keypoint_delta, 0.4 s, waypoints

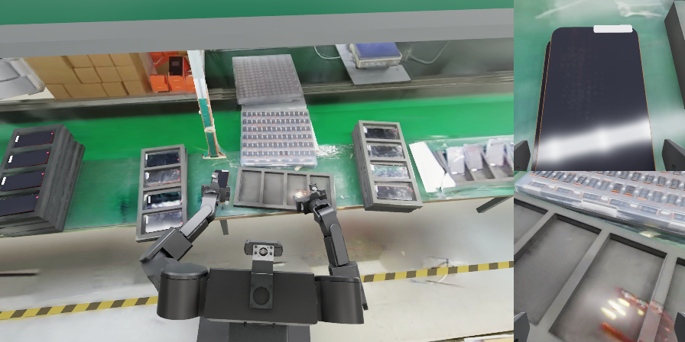R 231 1061 542, -33 50 80, 93 0 38, 94. L -166 1157 619, 7 68 73, 100 0 -10, 88. Camera 1198, 2 85 53, 100 -2 0

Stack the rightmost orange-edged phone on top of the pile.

R500500500495500498504500502 L498459479504501499495500499
